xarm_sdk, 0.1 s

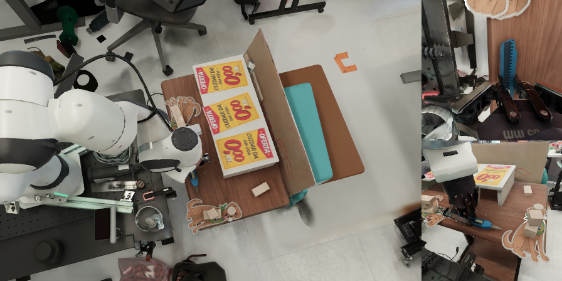R 454 -55 13, 0 0 -100, 100 5 0, 25. Camera 459 -324 1159, 7 30 -95, 98 -21 1
arm.set_servo_cartesian([453.6, -55.2, 13.3, -180.0, -0.3, 92.6])
arm.set_gripper_position(242)

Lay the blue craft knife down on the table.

arm.set_servo_cartesian([452.3, -53.8, 15.3, -179.9, -0.4, 92.7])
arm.set_gripper_position(0)
